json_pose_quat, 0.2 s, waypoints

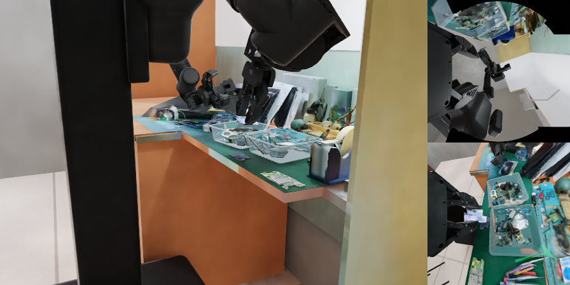R 185 -80 113, -11 34 -93, 6 -94 -35, 39. L 205 136 181, -4 -94 34, -33 33 88, 83. Camera -297 -996 322, 37 89 -26, 92 -39 0
{"right": {"position": [0.185, -0.080, 0.113], "rotation": [0.175, -0.983, -0.039, 0.048], "gripper": 0.039}, "left": {"position": [0.205, 0.136, 0.181], "rotation": [0.809, 0.564, -0.113, 0.122], "gripper": 0.083}}

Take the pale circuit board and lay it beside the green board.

{"right": {"position": [0.177, -0.132, 0.084], "rotation": [0.080, -0.996, -0.040, -0.024], "gripper": 0.029}, "left": {"position": [0.203, 0.137, 0.180], "rotation": [0.809, 0.565, -0.113, 0.119], "gripper": 0.084}}
